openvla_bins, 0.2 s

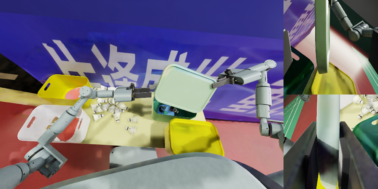R 406 -54 547, -93 36 8, -5 -34 94, 12. L 36 -12 541, 100 -4 3, 5 35 -93, 67. Base. Head -11 58. Camera 850, 6 -53 -85

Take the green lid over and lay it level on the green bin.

128 128 128 128 128 128 0 149 130 129 128 128 129 197 128 128 128 128 128
